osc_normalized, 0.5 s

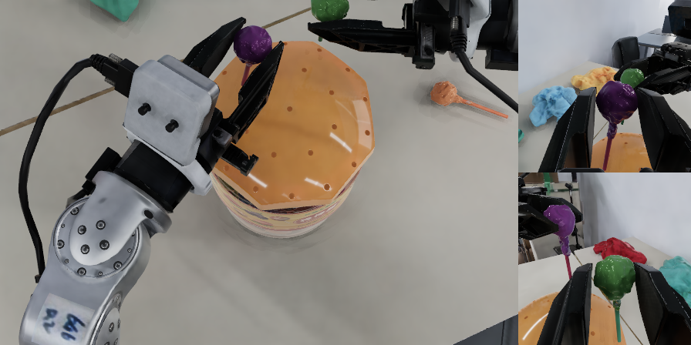R 380 -101 300, 47 88 -1, 88 -47 0, 27. L 365 -37 322, 53 -85 -1, -85 -53 0, 27. Camera 151 51 824, 24 -11 -96, -40 -92 0

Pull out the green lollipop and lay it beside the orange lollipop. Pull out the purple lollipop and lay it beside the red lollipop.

[-0.037, -0.072, 0.000, -0.059, 0.046, -0.008, 0.41, -0.040, 0.070, -0.021, 0.071, 0.035, -0.033, 0.42]
